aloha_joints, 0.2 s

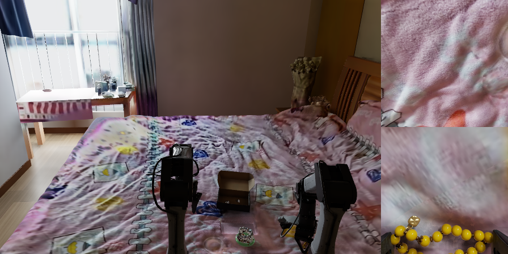R joints -10 89 45 -53 4 -68, 203 -276 42, -12 -4 -99, 84 -53 -8, 74. L joints -6 95 82 -77 0 18, 290 201 174, -1 0 -100, -40 -92 0, 92. Camera -704 233 897, 93 -6 -36, -6 -100 0
[-0.103, 1.656, 1.424, -1.348, -0.001, 0.307, 0.94, -0.170, 1.551, 0.793, -0.922, 0.062, -1.180, 0.76]

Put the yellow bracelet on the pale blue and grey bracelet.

[-0.103, 1.656, 1.424, -1.348, -0.001, 0.307, 0.94, -0.167, 1.504, 0.882, -1.020, 0.060, -1.171, 0.71]
